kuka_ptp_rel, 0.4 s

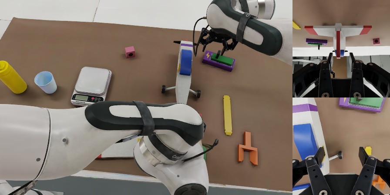R joints 8 16 8 -94 -1 111 27, 619 -223 187, 0 2 -100, -17 -99 -2, 72. L joints -35 1 -42 -127 74 123 62, 331 -102 180, 83 -4 -56, 5 100 1, 36. Camera -4 8 856, 49 3 -87, 9 -100 2

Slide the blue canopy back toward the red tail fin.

R: PTP_REL {A1 4.55, A2 5.07, A3 1.33, A4 5.94, A5 -1.21, A6 -1.15, A7 1.95}
R: GRIP(72.1)
L: PTP_REL {A1 0.17, A2 1.40, A3 0.77, A4 0.60, A5 1.01, A6 0.49, A7 0.08}
L: GRIP(35.6)
